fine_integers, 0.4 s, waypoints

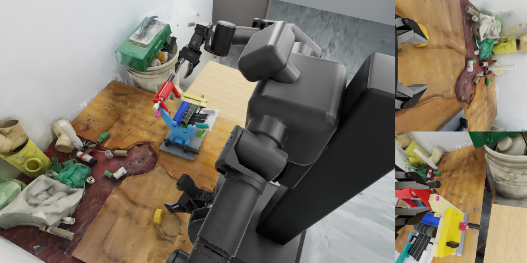R 435 -188 286, 29 43 -86, -94 -6 -35, 36. L 243 274 94, 82 0 -57, -5 -100 -8, 78. Camera -1 540 1028, 25 -52 -82, -90 -44 0
43546,-18767,28589,-19667,17057,830,3582,24330,27401,9353,-27377,1313,-14308,7757

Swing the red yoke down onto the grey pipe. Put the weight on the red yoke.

46548,-19213,29081,-19439,16279,815,3642,21404,33969,6383,-25606,-3891,-14900,7813
